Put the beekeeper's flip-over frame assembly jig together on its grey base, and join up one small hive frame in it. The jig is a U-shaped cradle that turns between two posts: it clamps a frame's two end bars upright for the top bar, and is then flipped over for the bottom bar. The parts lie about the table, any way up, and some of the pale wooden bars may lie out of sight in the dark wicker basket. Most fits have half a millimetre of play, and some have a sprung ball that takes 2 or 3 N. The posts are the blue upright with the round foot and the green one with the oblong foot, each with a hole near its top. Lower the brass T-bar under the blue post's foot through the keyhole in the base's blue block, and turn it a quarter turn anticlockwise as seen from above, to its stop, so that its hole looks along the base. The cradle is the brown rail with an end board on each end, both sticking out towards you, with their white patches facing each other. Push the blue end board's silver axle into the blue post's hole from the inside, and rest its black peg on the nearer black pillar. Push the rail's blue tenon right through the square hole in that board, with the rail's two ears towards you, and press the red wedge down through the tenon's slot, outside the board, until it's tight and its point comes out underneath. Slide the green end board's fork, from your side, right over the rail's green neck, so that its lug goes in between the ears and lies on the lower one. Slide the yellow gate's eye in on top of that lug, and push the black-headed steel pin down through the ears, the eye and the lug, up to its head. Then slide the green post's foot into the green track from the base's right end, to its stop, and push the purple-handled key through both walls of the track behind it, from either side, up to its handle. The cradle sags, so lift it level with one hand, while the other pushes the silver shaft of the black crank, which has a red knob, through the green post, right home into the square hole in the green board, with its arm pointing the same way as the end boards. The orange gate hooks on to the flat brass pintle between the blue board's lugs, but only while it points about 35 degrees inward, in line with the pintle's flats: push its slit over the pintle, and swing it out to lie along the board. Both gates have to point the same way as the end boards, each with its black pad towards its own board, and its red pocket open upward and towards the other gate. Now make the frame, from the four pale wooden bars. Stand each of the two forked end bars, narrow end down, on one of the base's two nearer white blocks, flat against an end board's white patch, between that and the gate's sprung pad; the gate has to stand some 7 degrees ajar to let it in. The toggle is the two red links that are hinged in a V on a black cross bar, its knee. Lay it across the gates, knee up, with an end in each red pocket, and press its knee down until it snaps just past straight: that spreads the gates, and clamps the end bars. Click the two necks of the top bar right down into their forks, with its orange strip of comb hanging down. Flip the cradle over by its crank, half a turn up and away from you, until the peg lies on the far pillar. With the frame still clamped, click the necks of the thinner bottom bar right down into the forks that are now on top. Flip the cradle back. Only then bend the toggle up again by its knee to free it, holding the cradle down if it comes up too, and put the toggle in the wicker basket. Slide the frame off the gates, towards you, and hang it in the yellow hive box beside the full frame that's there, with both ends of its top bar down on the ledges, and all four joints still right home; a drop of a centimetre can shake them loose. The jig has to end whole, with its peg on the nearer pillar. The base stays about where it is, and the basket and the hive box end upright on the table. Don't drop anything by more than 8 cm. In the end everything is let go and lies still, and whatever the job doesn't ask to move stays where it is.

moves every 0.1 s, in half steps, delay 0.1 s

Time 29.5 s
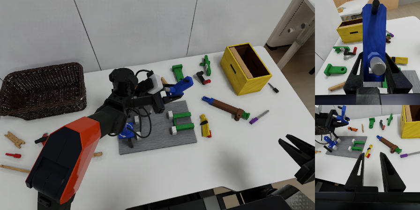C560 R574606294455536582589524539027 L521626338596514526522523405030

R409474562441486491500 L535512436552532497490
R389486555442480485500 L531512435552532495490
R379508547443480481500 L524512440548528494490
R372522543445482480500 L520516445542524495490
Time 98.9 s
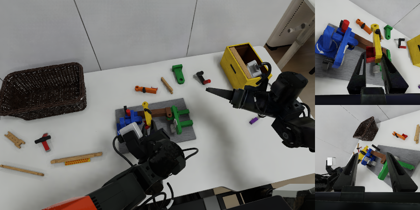C560 R539614332411514543539572557049 L496634314495538592586454524023

R562494479527506488500 L565566455504518558490
R536494487515504495500 L557560457503518552490
R517494496 L547552461503516544490
R506496499 L534540475504512536490
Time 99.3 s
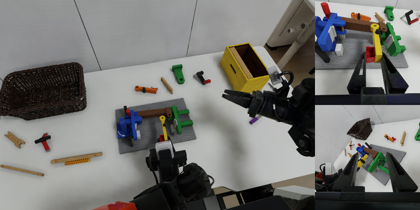C560 R548614329413513547545560567049 L506646307491533594599491512023

R504498501 L530534484504510529490
L514522503502504517490
L502510517
L499500514
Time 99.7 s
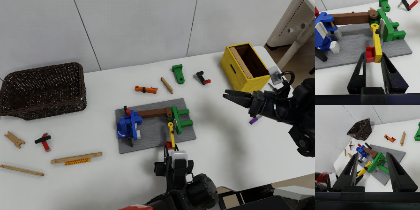C560 R549613329413513547545560566049 L511651305491529595599509506023

L496500509
hold
hold
hold
